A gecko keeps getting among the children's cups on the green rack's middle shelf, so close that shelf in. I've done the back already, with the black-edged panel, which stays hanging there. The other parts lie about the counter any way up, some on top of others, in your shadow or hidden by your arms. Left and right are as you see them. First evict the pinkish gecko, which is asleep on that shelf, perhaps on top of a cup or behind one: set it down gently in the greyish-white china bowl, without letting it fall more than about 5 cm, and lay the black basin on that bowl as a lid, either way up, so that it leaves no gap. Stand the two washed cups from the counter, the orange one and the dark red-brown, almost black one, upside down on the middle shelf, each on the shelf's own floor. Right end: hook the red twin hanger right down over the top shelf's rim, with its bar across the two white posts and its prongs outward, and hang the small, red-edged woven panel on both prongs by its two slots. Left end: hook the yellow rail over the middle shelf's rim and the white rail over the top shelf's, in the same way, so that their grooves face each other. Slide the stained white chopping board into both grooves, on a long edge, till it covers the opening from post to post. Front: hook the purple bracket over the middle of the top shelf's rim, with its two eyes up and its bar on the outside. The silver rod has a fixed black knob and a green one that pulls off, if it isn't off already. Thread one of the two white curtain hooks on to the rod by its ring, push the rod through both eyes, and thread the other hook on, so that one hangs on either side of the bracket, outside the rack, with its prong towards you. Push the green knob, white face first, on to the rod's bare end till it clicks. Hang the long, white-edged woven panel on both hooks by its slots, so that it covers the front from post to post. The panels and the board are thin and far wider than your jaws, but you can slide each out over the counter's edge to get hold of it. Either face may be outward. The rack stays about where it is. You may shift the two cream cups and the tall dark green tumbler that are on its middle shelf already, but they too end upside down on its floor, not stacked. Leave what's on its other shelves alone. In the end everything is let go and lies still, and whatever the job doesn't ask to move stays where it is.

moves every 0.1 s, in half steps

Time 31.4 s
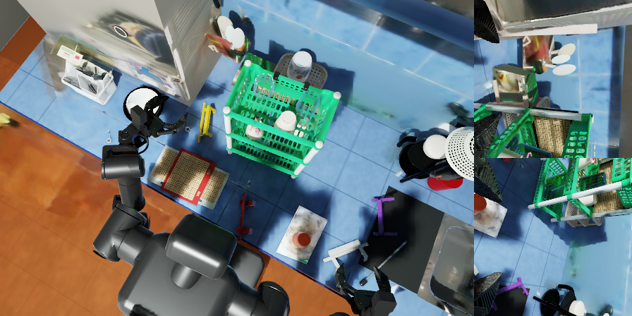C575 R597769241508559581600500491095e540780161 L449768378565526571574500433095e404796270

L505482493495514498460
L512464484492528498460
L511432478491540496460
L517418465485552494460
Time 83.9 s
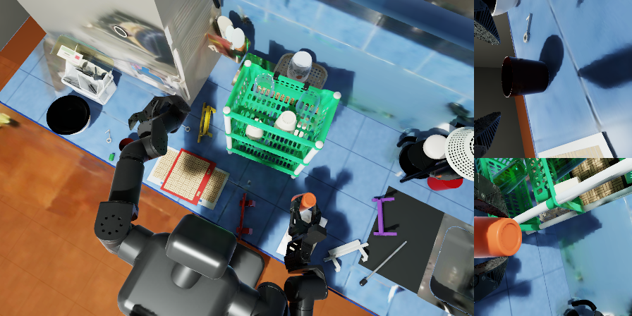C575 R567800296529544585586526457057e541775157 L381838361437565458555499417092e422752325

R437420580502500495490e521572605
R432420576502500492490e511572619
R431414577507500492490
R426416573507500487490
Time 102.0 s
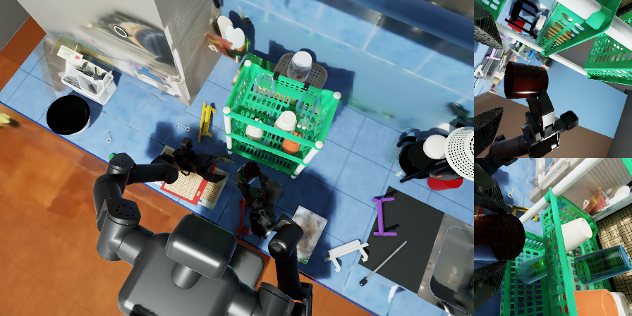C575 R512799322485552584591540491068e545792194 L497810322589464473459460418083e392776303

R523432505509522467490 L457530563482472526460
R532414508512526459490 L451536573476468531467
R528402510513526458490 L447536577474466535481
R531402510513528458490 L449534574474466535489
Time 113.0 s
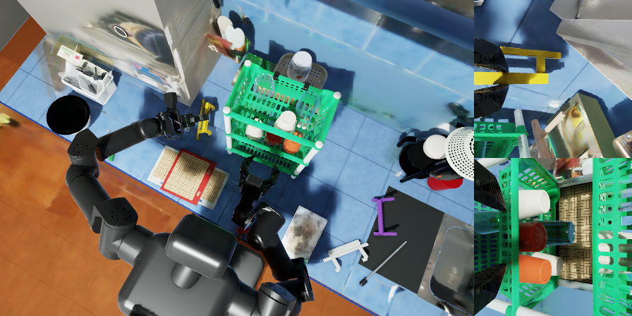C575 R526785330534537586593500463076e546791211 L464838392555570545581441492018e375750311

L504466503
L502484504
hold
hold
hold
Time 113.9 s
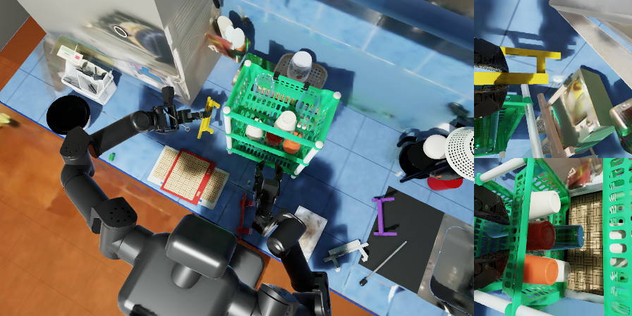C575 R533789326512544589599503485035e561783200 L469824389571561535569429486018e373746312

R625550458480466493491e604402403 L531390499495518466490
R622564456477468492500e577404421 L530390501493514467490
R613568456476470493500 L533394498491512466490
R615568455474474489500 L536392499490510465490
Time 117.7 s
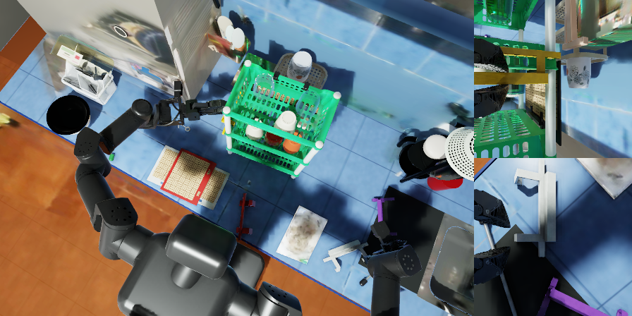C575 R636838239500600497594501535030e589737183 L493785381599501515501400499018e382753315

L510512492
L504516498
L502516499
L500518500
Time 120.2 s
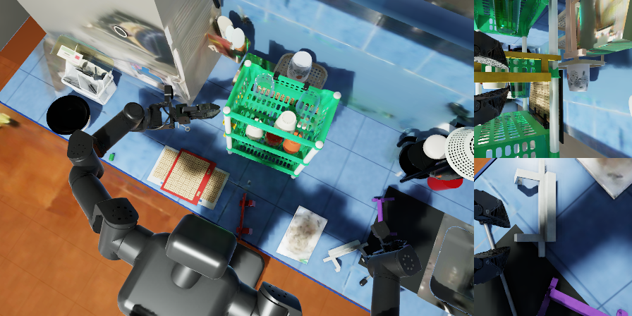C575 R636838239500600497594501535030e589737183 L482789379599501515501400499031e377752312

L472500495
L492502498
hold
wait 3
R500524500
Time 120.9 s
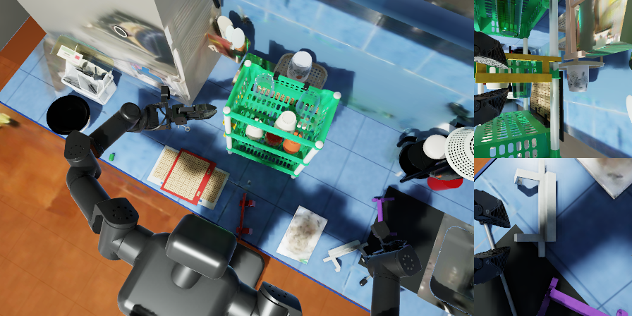C575 R637838239500600497594501535030e589738183 L480789378599501515501400499031e375751311

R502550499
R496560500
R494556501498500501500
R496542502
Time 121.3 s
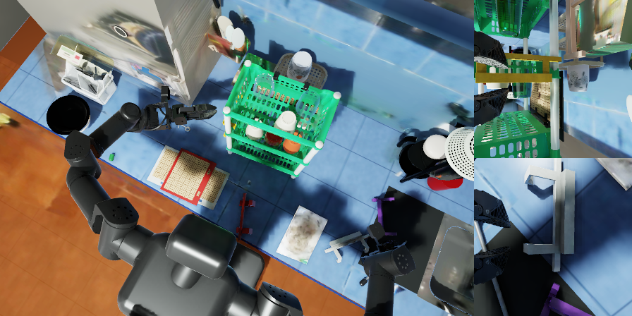C575 R637849238500600496594501535030e588744185 L480789378599501515501400499031e375751311

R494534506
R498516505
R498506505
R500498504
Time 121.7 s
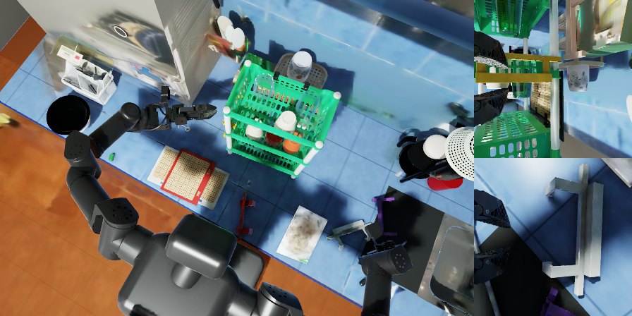C575 R637852238500600496594501535030e587746186 L480789378599501515501400499031e375751311

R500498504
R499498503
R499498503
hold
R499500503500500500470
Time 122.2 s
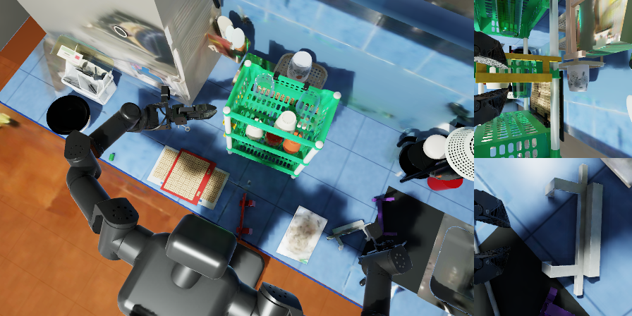C575 R637852238500600496594501535025e587746186 L480789378599501515501400499031e375751311

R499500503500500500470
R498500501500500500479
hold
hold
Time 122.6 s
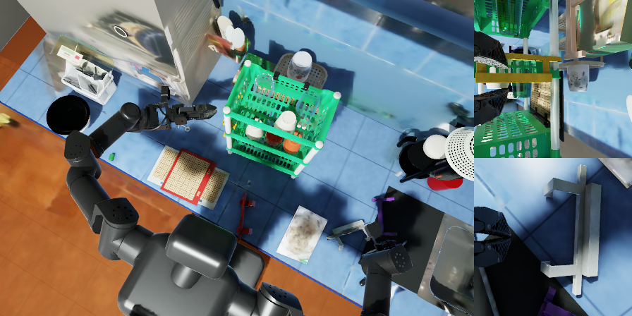C575 R636852239500600496594501535000e587746186 L480789378599501515501400499031e375751311

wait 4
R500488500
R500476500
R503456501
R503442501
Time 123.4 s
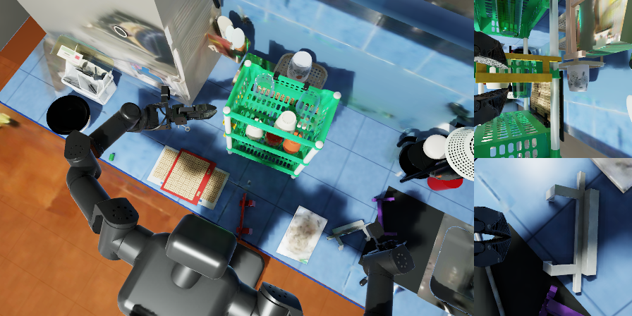C575 R636846239500600496594502535000e588743185 L480789378599501515501400499031e375751311

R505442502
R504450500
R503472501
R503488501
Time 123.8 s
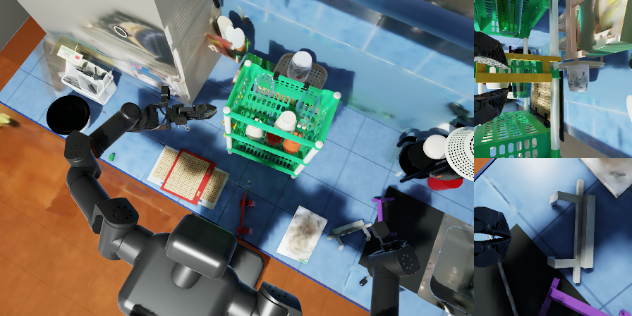C575 R637838238500600496594501535000e589738183 L480789378599501515501400499031e375751311

hold
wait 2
R506504527503504505530
R512510551504508511530
R517520589504506507524
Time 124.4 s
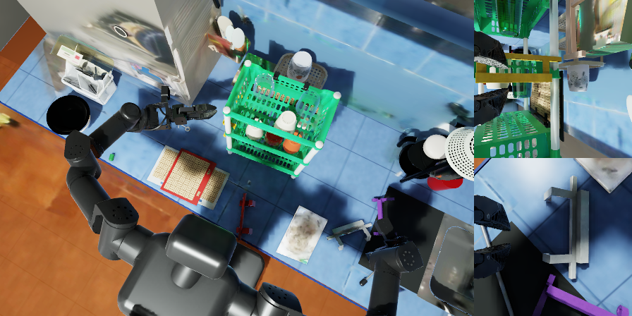C575 R638839241496600496595505532020e589742187 L480789378599501515501400499031e375751311

R521522612503504501509
R511518603504500495500
R508510580503500489500
R506502540501500493500
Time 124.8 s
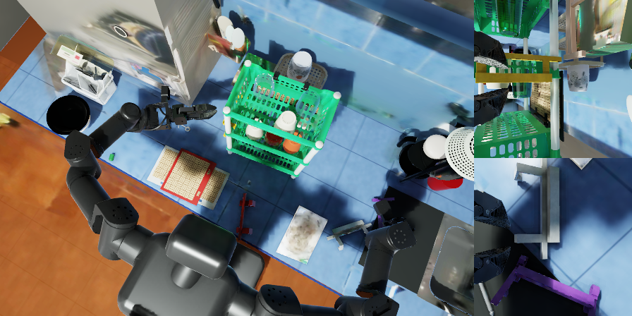C575 R642843259500600496595501531029e587752204 L480789378599501515501400499031e375751311

R499500519
R504498503
hold
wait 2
R500522500
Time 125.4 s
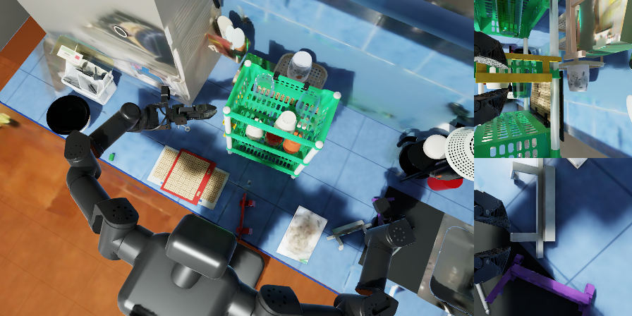C575 R642843260501600497595500531029e587753206 L480789378599501515501400499031e375751311

R500546500497500499500
R496548497
R494538501
R501516502
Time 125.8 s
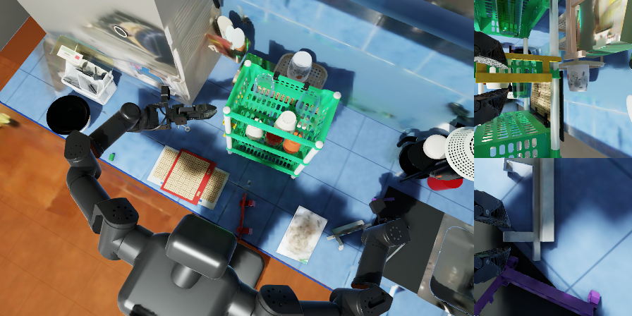C575 R642851260501600495595501531029e585756209 L480789378599501515501400499031e375751311

R498506501
hold
hold
R500500500500500500471
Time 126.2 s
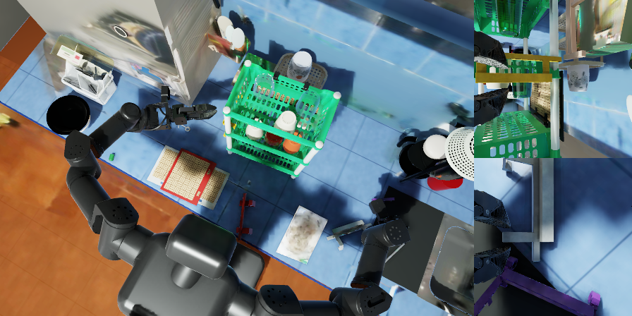C575 R642852260501600495595501531024e585756209 L480789378599501515501400499031e375751311

R500500500500500500471
R500500500500500500480
R500500500500500500484
R500500500500500500484
R500500500500500500484
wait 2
R500488500
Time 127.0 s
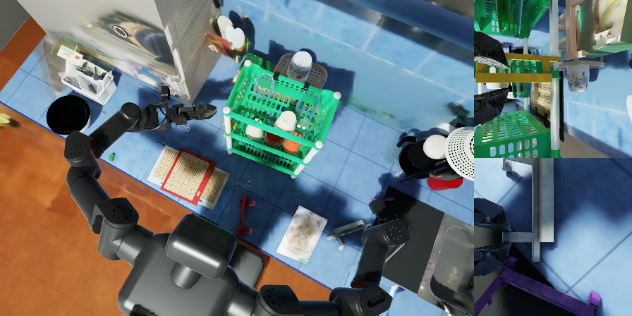C575 R642851260501600495595501531016e585756209 L480789378599501515501400499031e375751311

R500476500
R502456499
R503442501
R505442502
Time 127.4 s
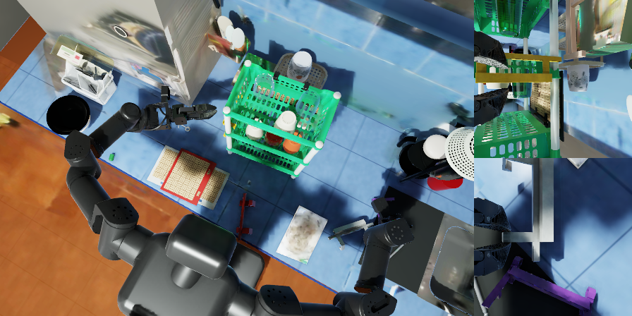C575 R641843260500600495595501531016e587753206 L480789378599501515501400499031e375751311

R507448501
R504470500
R504486500
hold
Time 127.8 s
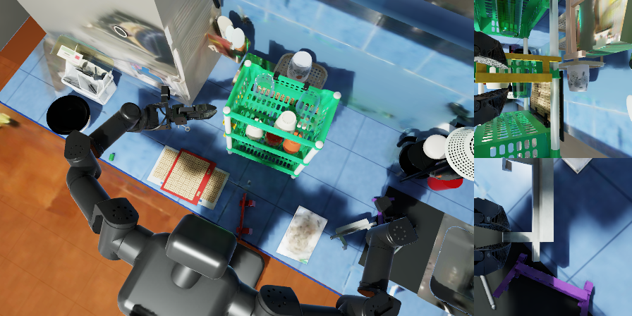C575 R642838260501600495595501531016e588750204 L480789378599501515501400499031e375751311

hold
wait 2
R477490504504498503490 L490502494505512509500
R452484508506496506490 L482506487510522518500
R423478510508492510490 L479494479520530523500
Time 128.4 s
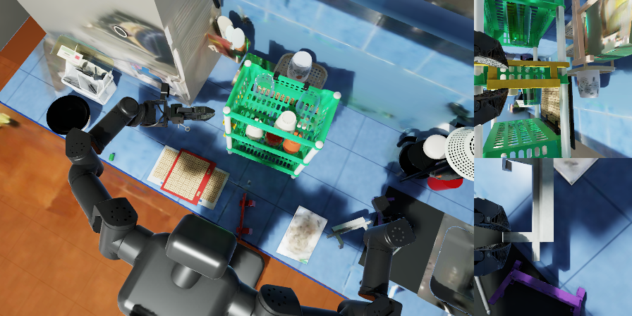C575 R635835262498600498595503533016e588749200 L477791374599510503510401493031e377749313

R404472512509490513490 L481492458527538528500
R399468512512490514490 L495482434530540529500
R400468510511490512490 L508476416532538528500
R400470510511492512490 L523476396533536527500
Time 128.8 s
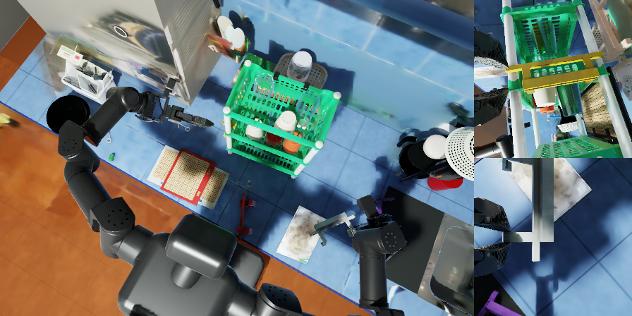C575 R614828266488599507592509539016e589745191 L476790359592534481527409468031e375741315

R397470511511494512490e493498463 L528478389532532526500
R397470511513494511490e490506465 L537476388530528522500
R390472513514494513490 L542478390530524522500
R394474511512496514490 L550478392531520519500
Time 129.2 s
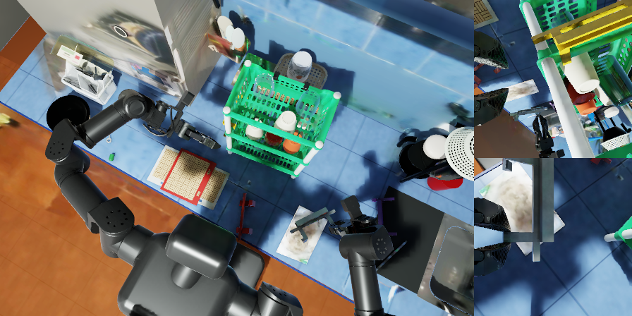C575 R593821270479596517589512543016e587746184 L484788337580555475535425444031e371737313

R397472511513498511490 L554480395530518518500e506504503
R394470515516500512490 L557484396529516519500e522514515
R390470515514500513490 L563488394526516518500
R391470517514500513490 L566492397527514519500
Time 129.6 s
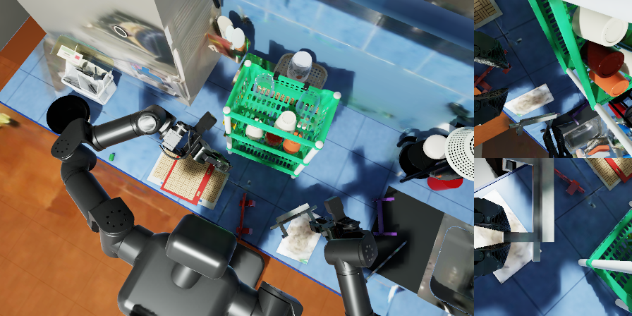C575 R575815272473593525589514544016e584750181 L494786320569570480538441428031e374738315

R390468520516500512490 L570494400527512519500
R415474515515500510490 L573496400527512519500
R436482513511500508490 L577500403527510519500
R469492506505502504490 L581506407527508519500
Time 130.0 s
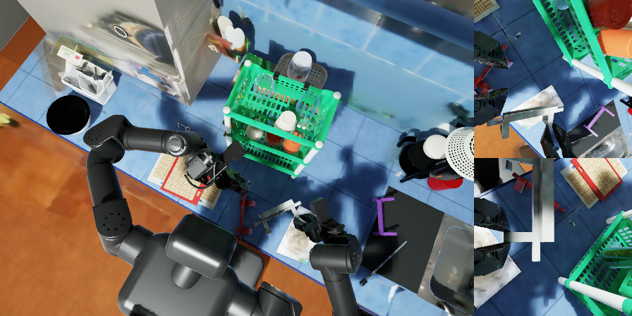C575 R558810275468589533588516544016e579760182 L508786302556583492542464417031e395743325

R487496505 L583510411526508522500
L587516418525506525500
L592520426525504525500
L572520444520502519500
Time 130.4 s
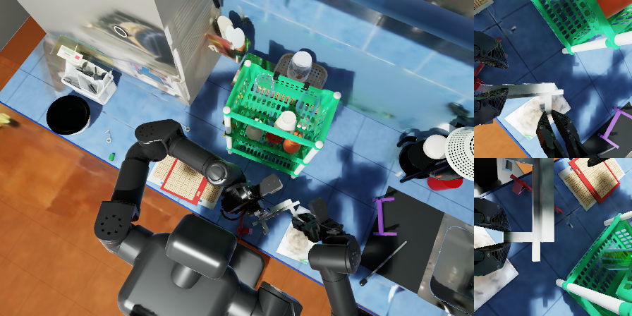C575 R556809275467588534588516545016e578761182 L528790284539591509544489411031e434742327

Re505490497 L552516462514502513500e600444483
Re505488497 L525510488508500507500e547448494
R507498501 L507500508508500502500
L499500507
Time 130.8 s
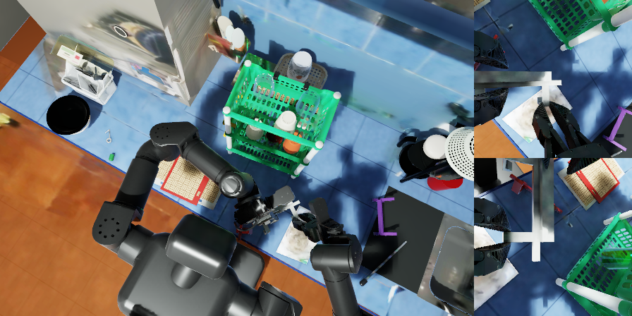C575 R557809276467588534588516544016e579760182 L533791281536593513543496410031e445736325

hold
hold
hold
hold
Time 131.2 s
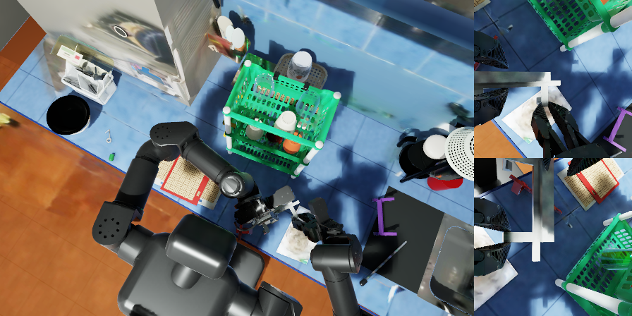C575 R556809276467588534588516545016e579760182 L533791281536593513544496410031e445736325

hold
hold
L506524503
L513546507499500503500
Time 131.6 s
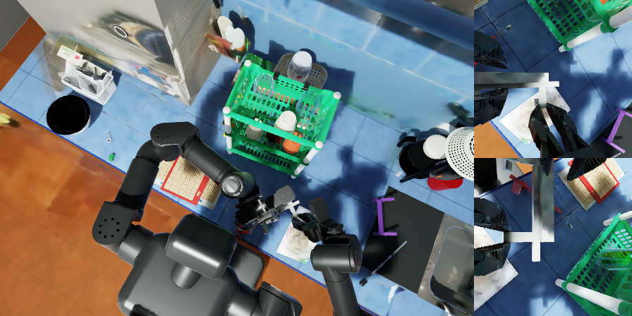C575 R556809276467588534588516545016e579760182 L534794282536592514544496410031e445736325

L512554505e511488499
L512550505e512476500
L511536512
L508528507
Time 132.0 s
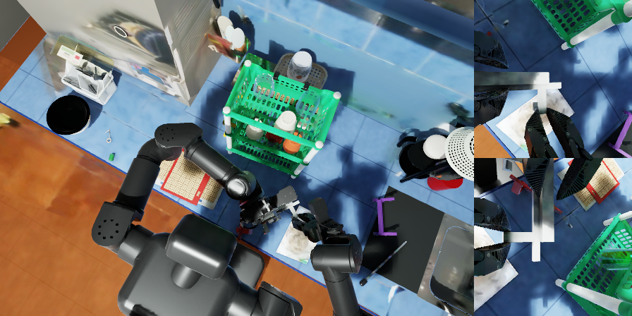C575 R556809276466588534588516545016e579760182 L536803283534593513544497410031e447734324

L505514502
L499508498e503490501
Le503488501
hold
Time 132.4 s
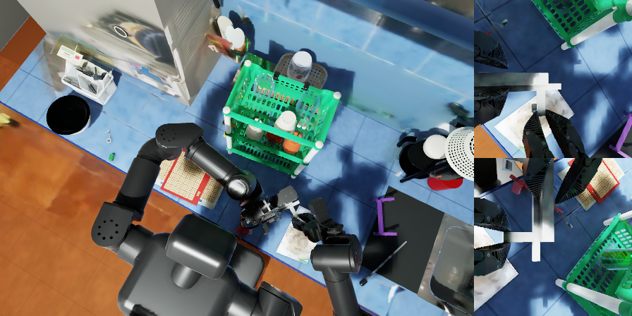C575 R556809276467588534588516545016e579760182 L536804283534593513544497410031e447733324

hold
hold
L501500497500502500469
L501500497500500500469
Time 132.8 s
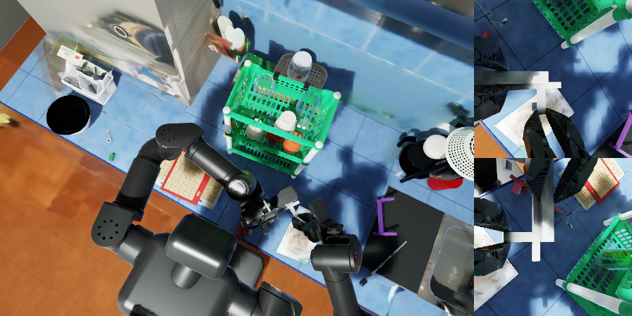C575 R556809276467588534588516545016e579760182 L537804283535593513544496410023e448733324

L499500503500500500478
L500500500500500500481
L500500500500500500481
L500500500500500500481
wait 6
R500500500500498500515
R500500500500498500515
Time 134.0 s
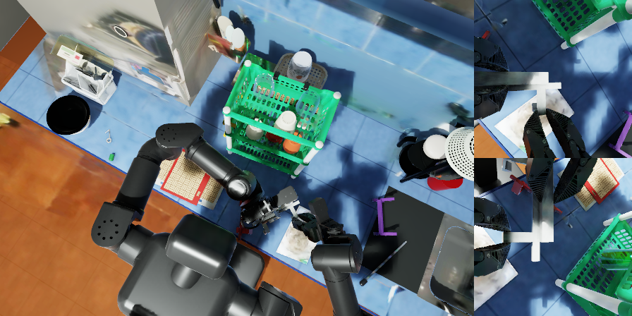C575 R556809276466588534588516545021e579760182 L537804283534593513544497410020e448733324

R500502500500500500513
R501502497499502498506
hold
hold
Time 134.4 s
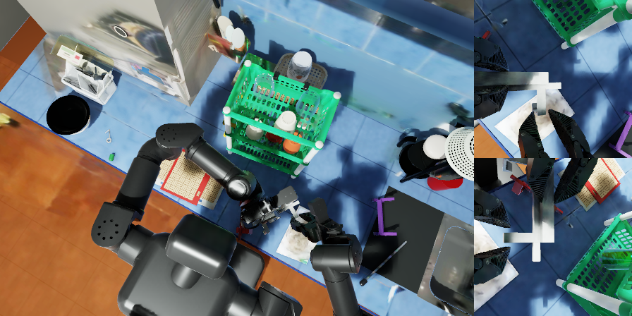C575 R556809275467588534588516545030e579760182 L536804283534593513544497410020e448733324

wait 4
R508482493
R513464486
R523454483
R521454479
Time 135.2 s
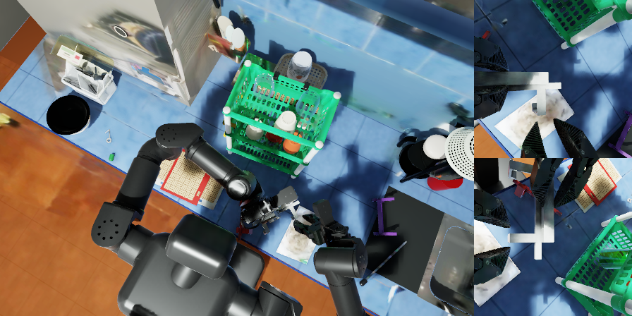C575 R558803274466588534588516545030e581757181 L537804283534593513544497410020e448733324

R520458482
R521462484
R513480491
R506494494
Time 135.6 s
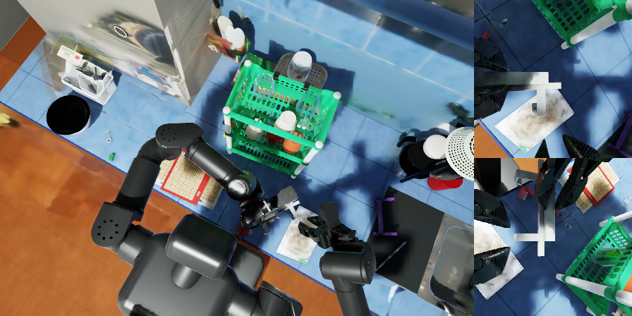C575 R561796271467588534588516545030e583751179 L537804283534593513544497410020e448733324

R501500497
R501500497
R504500498
hold
